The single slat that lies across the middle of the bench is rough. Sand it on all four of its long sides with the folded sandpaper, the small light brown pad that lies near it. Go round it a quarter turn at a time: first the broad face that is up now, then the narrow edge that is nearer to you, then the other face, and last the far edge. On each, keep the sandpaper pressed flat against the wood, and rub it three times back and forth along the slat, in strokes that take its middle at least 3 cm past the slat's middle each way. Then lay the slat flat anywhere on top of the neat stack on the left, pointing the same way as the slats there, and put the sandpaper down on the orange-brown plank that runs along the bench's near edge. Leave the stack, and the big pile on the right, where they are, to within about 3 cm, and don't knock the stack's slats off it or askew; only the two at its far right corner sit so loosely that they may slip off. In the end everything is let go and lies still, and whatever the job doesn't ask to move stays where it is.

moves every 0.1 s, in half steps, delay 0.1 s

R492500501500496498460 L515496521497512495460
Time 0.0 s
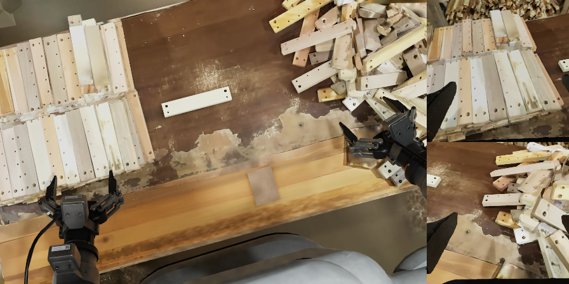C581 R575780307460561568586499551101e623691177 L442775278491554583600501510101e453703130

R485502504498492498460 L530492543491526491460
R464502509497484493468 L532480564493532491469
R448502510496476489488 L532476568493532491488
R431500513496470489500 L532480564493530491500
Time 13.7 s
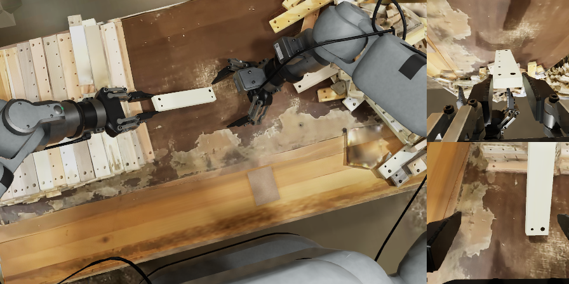C581 R506788308435572476466501594095e616709265 L476781310573562528465500594030e388695215

R540498464509498479500
R538498462507498481500
R553502458508500473500
R544500464507500479500
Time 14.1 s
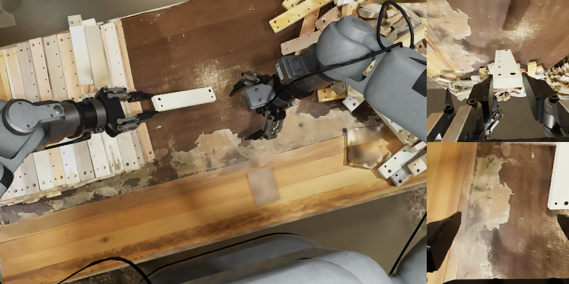C581 R517789302449584482467501594095e623703262 L476781310573562528465500594030e388695215

R536496461509498481500
R553502460510500473500
R540498462507498479500
R535502459507498479500
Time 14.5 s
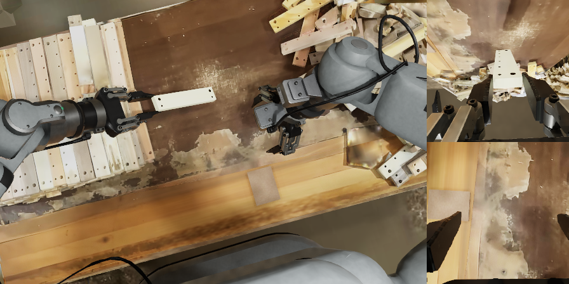C581 R527790296465593488468500595095e629697260 L476781310573562528465500594030e388695215

R546508455508500473500
R529504458505500483500
R507516453502500486500e497518483
R504536446505504483500e473582425
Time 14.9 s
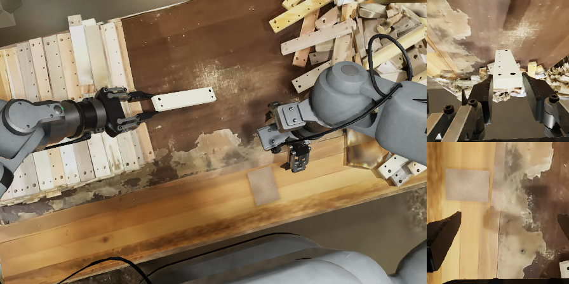C581 R534792289480598493468500595095e630697257 L476781310573562528465500594030e388695215

R492532438502504488500
R487528441499508494500
R488528458501506494500
R486526457499506496500
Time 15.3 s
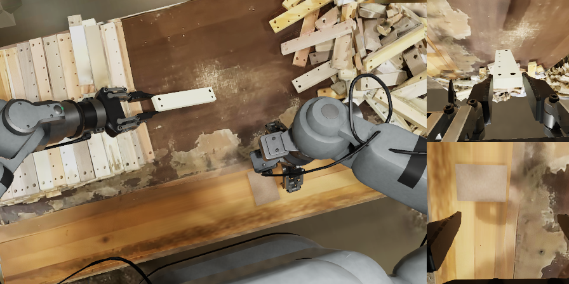C581 R534799280489599497471499596095e623712241 L476781310573562528465500594030e388695215

R491520466
R492516472498504498500
R497514481501502496500e475522464
R495512481
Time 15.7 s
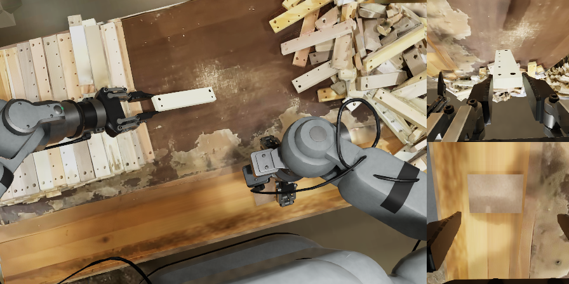C581 R532803275492600498473500596095e618719232 L476781310573562528465500594030e388695215

R499512484498502498500
R500510488
R496510485499502496500e480516473
R498512486e477518466
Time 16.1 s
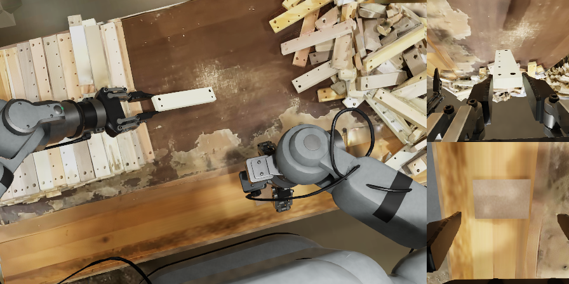C581 R531805272494600498474500597095e615721228 L476781310573562528465500594030e388695215

R496508487
R503504492
hold
hold
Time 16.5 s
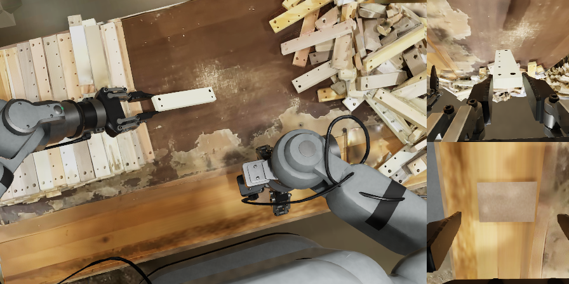C581 R531806271495600498475501597095e612723224 L476781310573562528465500594030e388695215

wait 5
R498518502502498498500
R496534501503498496500
R497540495501498494500
R498532500e466520472
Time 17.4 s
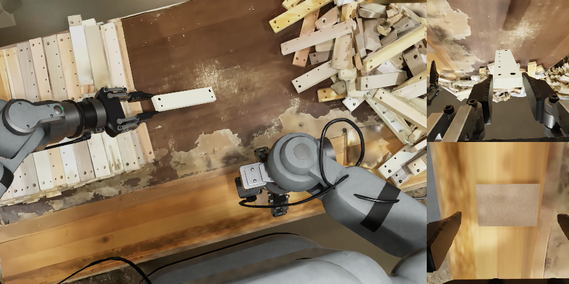C581 R530810271496600499474500597095e610725223 L476781310573562528465500594030e388695215

R500524502e465520464
R501520496
R504518499
R502518500
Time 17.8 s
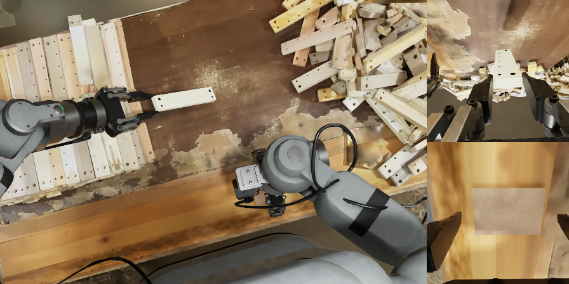C581 R530814271497600499473500596095e605727218 L476781310573562528465500594030e388695215

R502518498500498498500e472512473
R500516498e467514466
R499512494
R504508501498502500460
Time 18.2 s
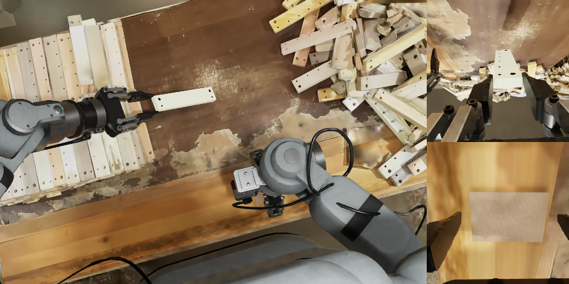C581 R529817271498600500472500596095e602729215 L476781310573562528465500594030e388695215

R502504500500500500460
R500502500500500500460
R500500500500500500460
R500500500500500500460
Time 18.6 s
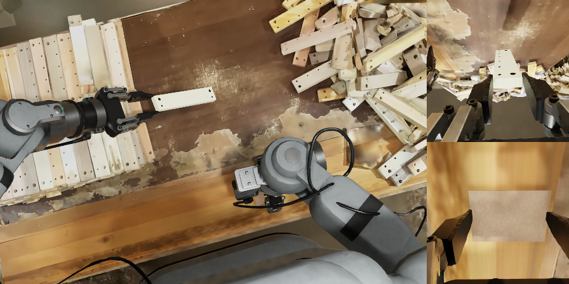C581 R530818270498600499473500596075e601729214 L476781310573562528465500594030e388695215

R500500500500500500460
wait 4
R500488502500500502490
R500478502499500504490
R495460517496498514490
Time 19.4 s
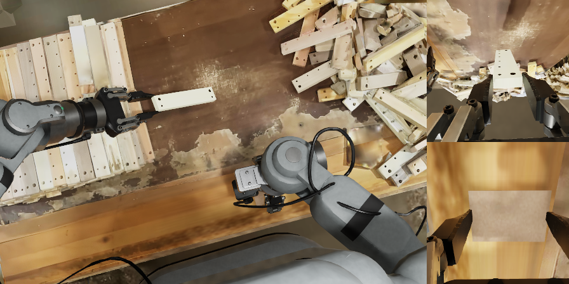C581 R530816270497600499473500596075e602729215 L476781310573562528465500594030e388695215

R489448531493496519490e509496509
R488454561495498521490e506500529 L508508503
R481466570494498525490 L515516506e505500519
R491478567497498520490 L519518505e504500523
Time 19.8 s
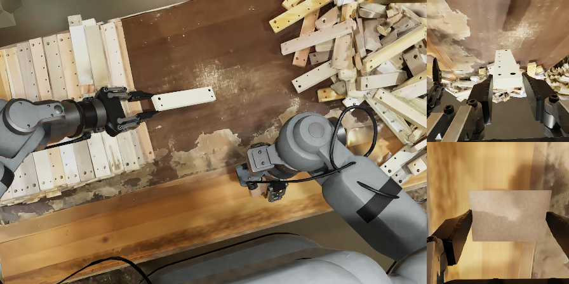C581 R526808276482598492470502595075e603728219 L477782311573562528465500594030e388695216

R489484567495500517490e517494561 L527528506
R483486568493498521490e520490576 L535536512
R490490577495498519490 L541540510
R487492573495498517490 L524538504
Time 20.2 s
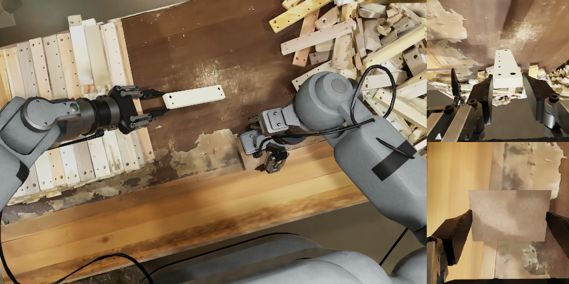C581 R522804289467594488468501595075e605728230 L482787313573562528465499594030e391697220

R482492574495500517490e501490573 L510532500e509504520
R482492574495500517490e508482580 L504528499e505498519
R490500575496498514490 L502518498
R483500572494498515490 L500508500
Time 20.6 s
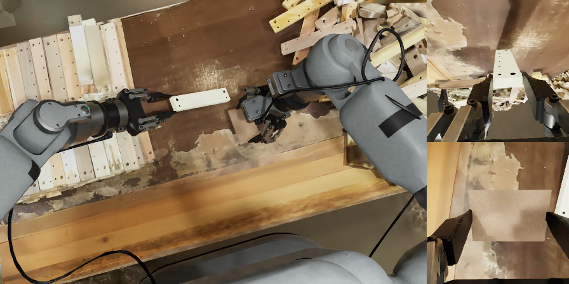C581 R518801303455588484466500594075e604726244 L484794313573562528465500594030e393699223

R481498570494498515490e482486574 L496506501
R477500571494500515490e484480578 L498504500
R478506565496498512490
R481506542497500508490 Le496490512
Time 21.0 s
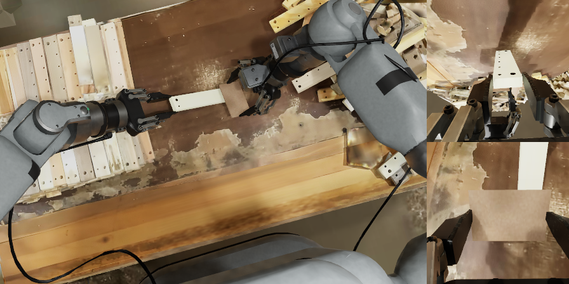C581 R513801317445581479464500593075e600724257 L484794313573562528465499594030e393699224

R475506516 Le496488514
R469510503497500504490e496488528
R466508499e502486529
R484510498
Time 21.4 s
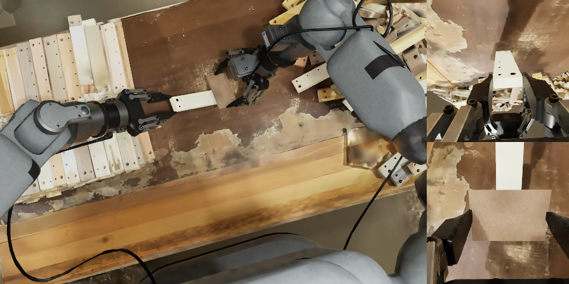C581 R507802320442578478465500594075e596724262 L484794313573562528465500594030e393698225

R483506495
R481504493
R483504495e504492511
R485504496e508490513
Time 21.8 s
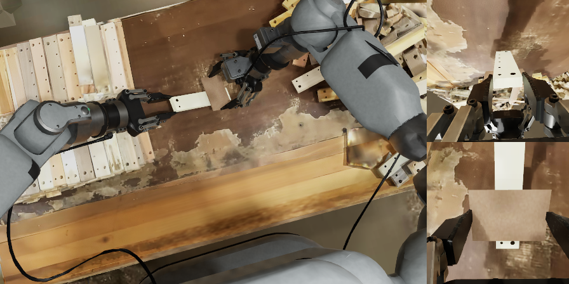C581 R503803319442578478465500594075e595723264 L484794313573562528465500594030e392698225

R494504497 Le498490510
R492502497 Le496490510
R488502498
R488500498
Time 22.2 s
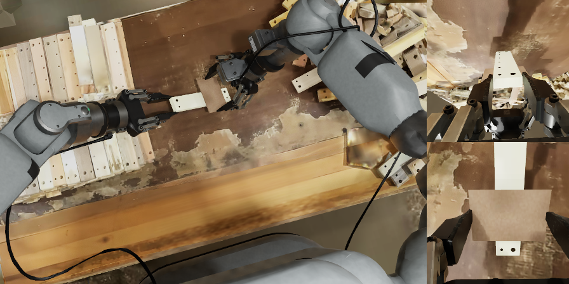C581 R502804318442579478465500593075e596722266 L484794313573562527465500594030e392697226

R494500499e505492509
Re507492509
hold
hold
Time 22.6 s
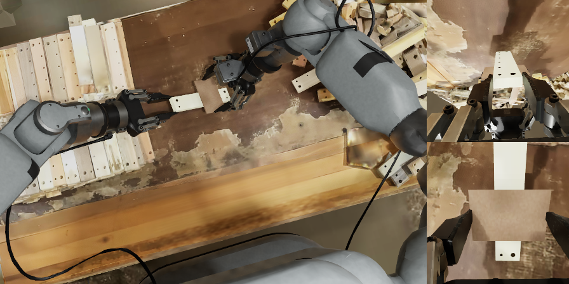C581 R500804318442579478464500593075e596721267 L484794313573562528465500594030e392697226

hold
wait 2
R509516506500500498490
R520532511503500496490
R525540510
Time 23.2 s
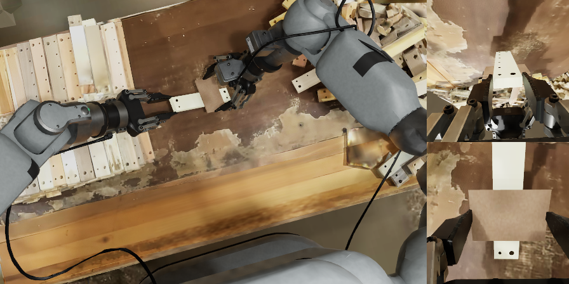C581 R502805319443579478464500593075e596721267 L484795313573562528465500594030e392696226

R521536505
R512524502
R506516501
R470486485497500504490e499498506
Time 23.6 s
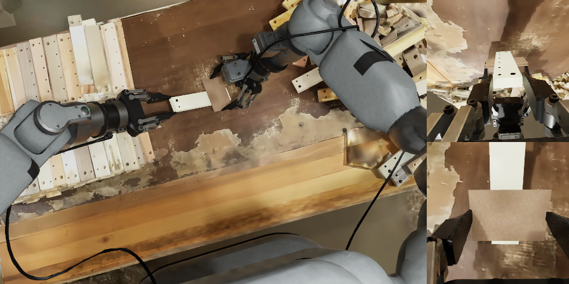C581 R505810321443580479464499593075e595721267 L484795313573562528465500594030e392696226

R440460472495500507490e498500502
R413436462497496508490
R403428458
R434454467
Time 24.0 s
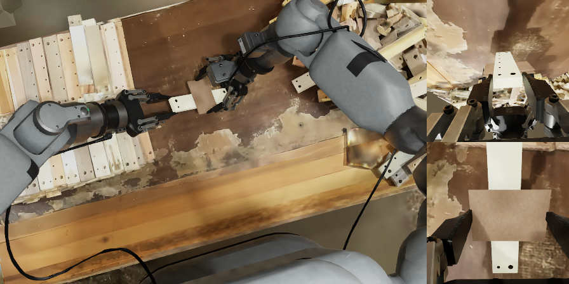C581 R494803317441578478466501594075e595721268 L484795313573563528465500594030e392696226

R474482484
R524520504
R546538513
R566552520
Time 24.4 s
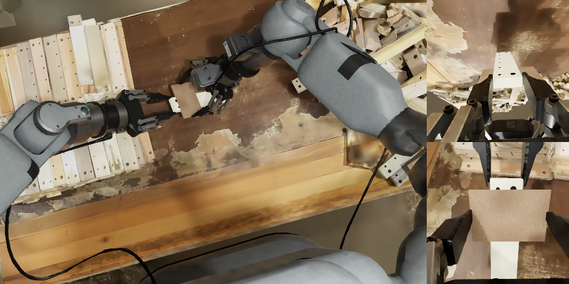C581 R490800315440577477463499593075e594722268 L484795313573563527465500594030e392696226

R547538511
R543536513
R548540516
R564552520
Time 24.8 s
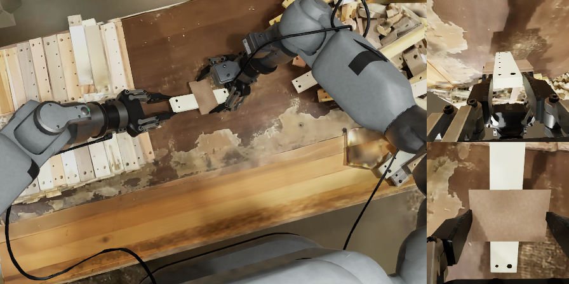C581 R499807319440577477463499593075e595721268 L484795313573562527465500594031e392696226

R545538511
R522520503
R505506497e507492507
R466476485e510494502
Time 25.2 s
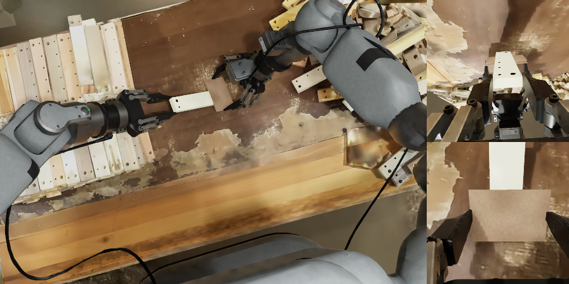C581 R506812321440577477464500593075e595721269 L484795313573562527465500594031e392696226

R432448469
R403426460
R404428457
R440458470
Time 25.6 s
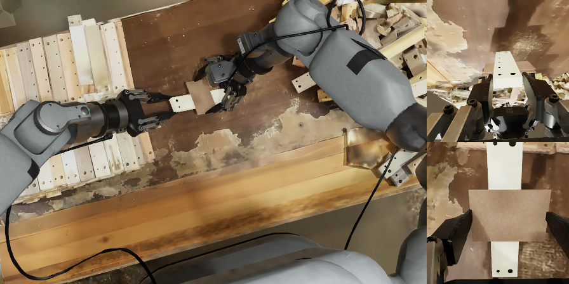C581 R494802317441578478465501594075e595720269 L484795313573562528465500594031e392696226

R474484484
R520520501
R545538511
R564552520
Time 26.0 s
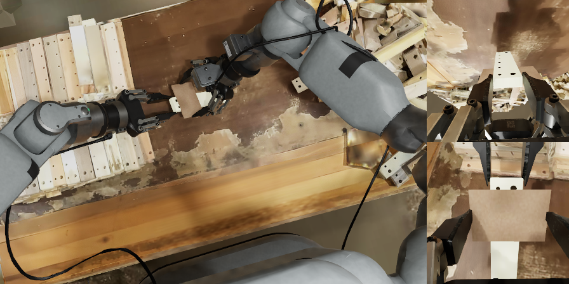C581 R490799315440576477463499593075e595721269 L484795313573563527465500594031e392696226

R546540513
R543536511
R550542514
R564554518
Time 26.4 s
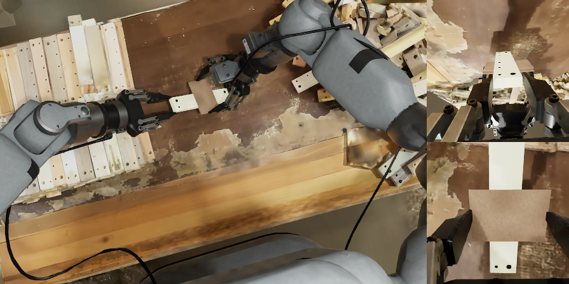C581 R499806319440576477463499593075e596720269 L484795313573562528465500594031e392696226

R547540511
R522520503
R505506497
R466476483
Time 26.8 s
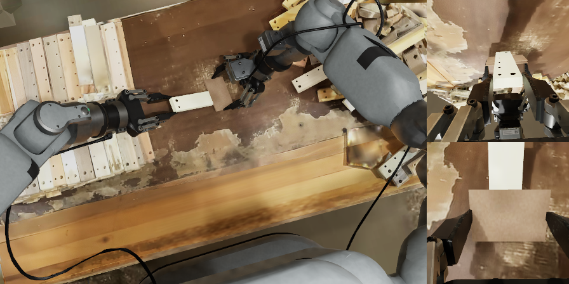C581 R506812321440577477464500593075e596720270 L484795313573562528465500594031e392696226

R432448469
R403428458
R404428457
R440456470
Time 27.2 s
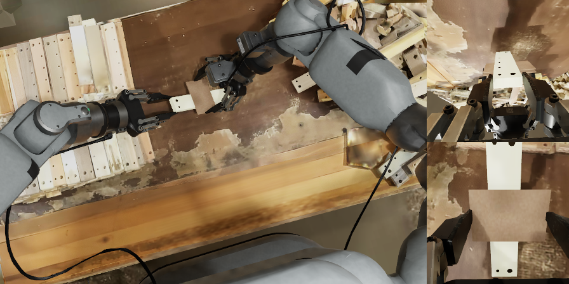C581 R494802317441578478466501594075e595720269 L484795313573562528465500594030e392696226

R475484482
R520520501
R545538511
R566552520
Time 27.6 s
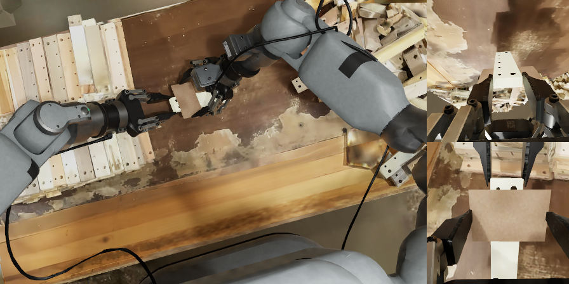C581 R490799315440576477463499593075e595721269 L484795313573563527465500594030e392696226

R549540512
R543536511
R541536512
R548542516
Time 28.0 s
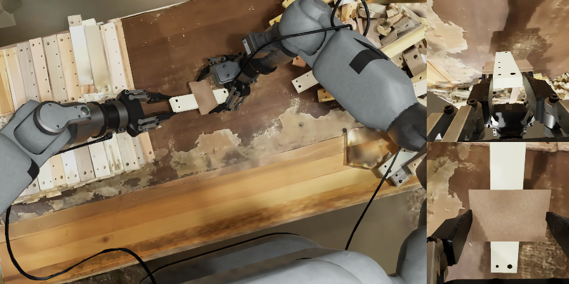C581 R499806318440577477463499593075e596720269 L484795313573562527465500594030e392696226

R543536511e505492509
R532528505e505492507
R518518501
R507508497
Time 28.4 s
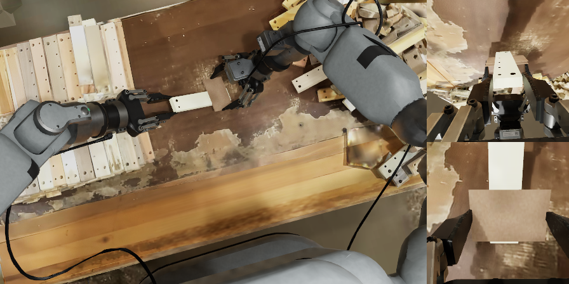C581 R505812321440577477464500593075e596719271 L484795313573562527465500594030e392696226

R505480497
R504454499
R502462500
R498484500
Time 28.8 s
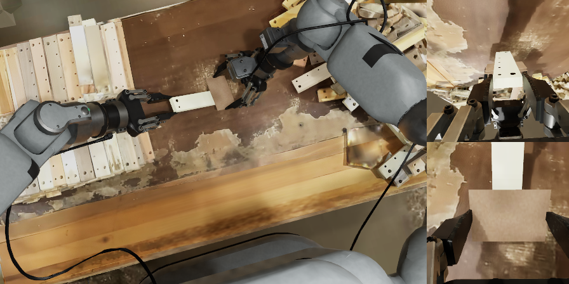C581 R506807321441577477464500593075e599718270 L484795313573562527465500594030e392696226

R499498496
R501500496
R501500496
hold
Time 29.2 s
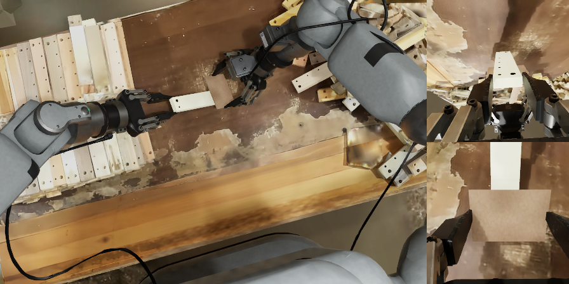C581 R506806321441577477464500593075e599717270 L484795313573562527465500594030e392696226

hold
hold
R513474506 L515480506
R526446512 L530458513
R518456517 L526462512468474487490
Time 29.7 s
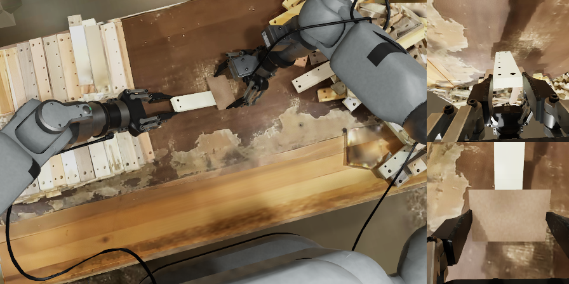C581 R508803321441577476464501593075e601717270 L486793313573563527465500594030e392696226

R496478510 L511484506435446474490
R484490499 L500502498423436472490
R482490501 L497508495423436472490
R488492502e502490512 L500502498456464483490
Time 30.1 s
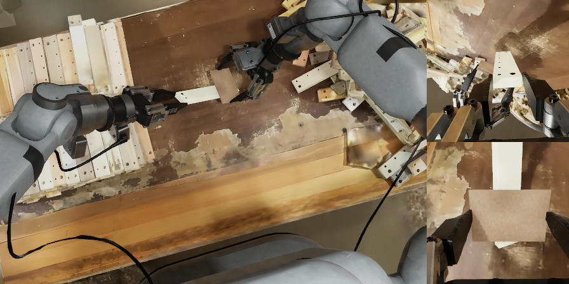C581 R508799322441577477464501593075e603715271 L488789315574562527438546564030e393699225

R490492502e504488513 L498504498462468486490
R491494503502498500490 L500504500448456482490
R487490504 L501506496452460482490
R487492504 L501504496443454479490e503506496
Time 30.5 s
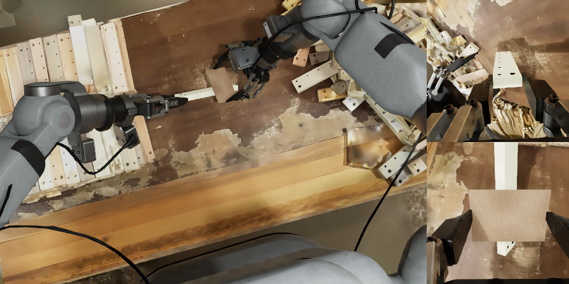C581 R506797322441577477464500593075e603714272 L488789315574562527433570525030e395703222

R490494502 L498504498427440472490e500500500
R490500500 L497506495452462484490
R490506498 L497508493481486495490
R494506501e501494508 L499504494e493488509
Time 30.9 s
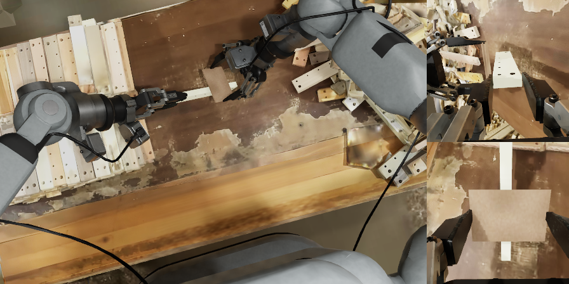C581 R505797322440577477463500593075e603714273 L488789315574561527442579480030e396704222

R500504502e503492509 L501504494e492486511
R503502505 L496504497
hold
hold
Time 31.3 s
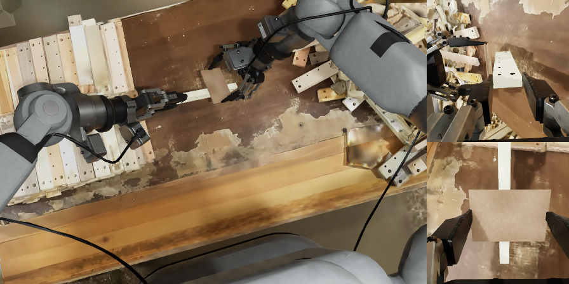C581 R504797322440577476463500593075e603713274 L488789315574561527442579479030e395702223

hold
hold
hold
hold
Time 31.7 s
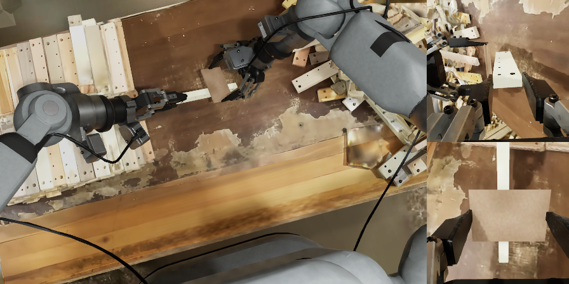C581 R504797322440577477463500593075e603713274 L488789314574561527442579479030e395702223

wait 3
R476488484499498504490
R452476468499496508490
R443474465499496506490
R449478474
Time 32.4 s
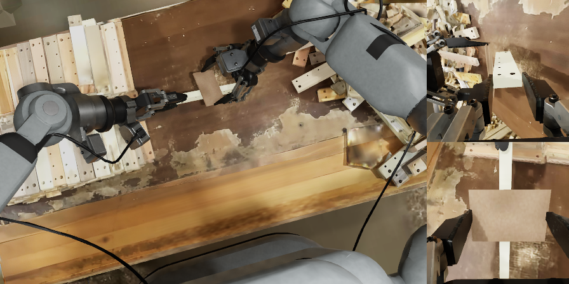C581 R499795319439575476462499593075e602714273 L488789314574561527442579479030e395702223

R470488485
R485494490
R517518505
R540536514
